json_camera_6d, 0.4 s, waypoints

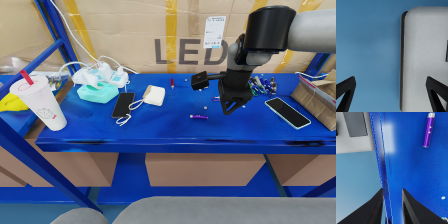R 169 -10 477, 1 71 71, 11 -70 70, 23. L -217 579 604, 2 47 88, 100 0 -2, 89. Base. Camera 459, -1 -70 -71
{"right": {"position": [0.169, -0.010, 0.477], "rotation": [-0.993, -0.071, 0.089, 0.114, -0.704, 0.701], "gripper": 0.023}, "left": {"position": [-0.217, 0.579, 0.604], "rotation": [0.006, -0.882, 0.471, 1.000, -0.005, -0.021], "gripper": 0.089}, "base": [0.000, 0.000, 0.000]}

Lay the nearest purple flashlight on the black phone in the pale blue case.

{"right": {"position": [0.169, -0.010, 0.477], "rotation": [-0.993, -0.077, 0.092, 0.120, -0.702, 0.702], "gripper": 0.023}, "left": {"position": [-0.217, 0.580, 0.604], "rotation": [0.006, -0.878, 0.478, 1.000, -0.007, -0.026], "gripper": 0.089}, "base": [0.019, 0.006, 0.002]}
